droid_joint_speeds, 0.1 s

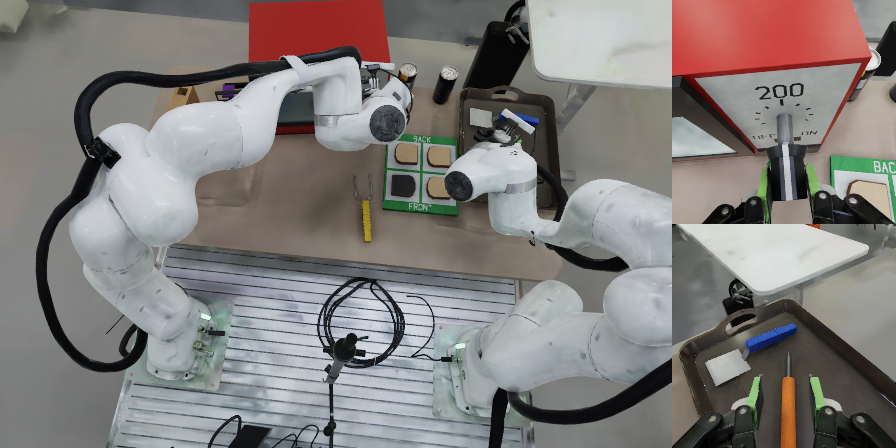R joints 52 -23 -36 -154 -102 124 126, 515 -405 150, 71 -52 -47, -59 -81 0, 44. L joints -31 11 -19 -109 53 130 -90, 529 -29 187, 63 11 -76, 18 -98 1, 31. Camera -209 -9 1170, 39 3 -92, 11 -99 2

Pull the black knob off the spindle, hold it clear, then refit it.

[0.00, 0.00, 0.00, 0.00, 0.00, 0.00, 0.00, 0.49, 0.01, 0.02, 0.01, 0.02, 0.00, 0.01, 0.01, 0.99]
